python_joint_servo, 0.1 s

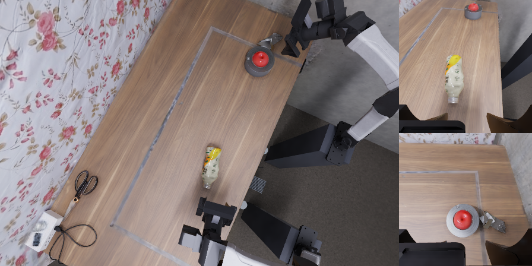R joints -31 107 105 -49 -18 -24, 415 -457 203, 66 -3 -75, -2 -100 3, 74. L joints 9 121 109 -78 50 88, 418 215 135, 13 -75 -64, -98 -18 2, 74. Camera 519 143 987, 8 -16 -98, -91 -43 0
right.servo_j([-0.542, 1.867, 1.825, -0.860, -0.321, -0.423])
right.gripper.move(0.074)
left.servo_j([0.160, 2.106, 1.903, -1.360, 0.869, 1.540])
left.gripper.move(0.074)

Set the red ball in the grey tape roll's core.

right.servo_j([-0.541, 1.895, 1.804, -0.850, -0.345, -0.425])
